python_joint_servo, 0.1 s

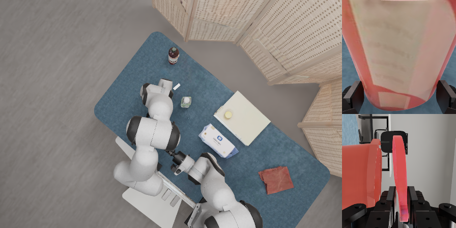R joints 32 22 22 -153 142 98 42, 184 257 152, 3 100 3, 0 -3 100, 12. L joints 13 35 9 -128 -3 96 140, 225 349 26, -85 -33 -40, -36 93 0, 69. Camera 312 287 1433, 4 2 -100, 60 -80 0
right.servo_j([0.551, 0.391, 0.375, -2.675, 2.486, 1.710, 0.731])
right.gripper.move(0.012)
left.servo_j([0.224, 0.613, 0.164, -2.228, -0.057, 1.675, 2.442])
left.gripper.move(0.069)

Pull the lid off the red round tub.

right.servo_j([0.548, 0.366, 0.379, -2.690, 2.490, 1.719, 0.744])
right.gripper.move(0.000)
left.servo_j([0.226, 0.616, 0.165, -2.227, -0.056, 1.669, 2.444])
left.gripper.move(0.032)
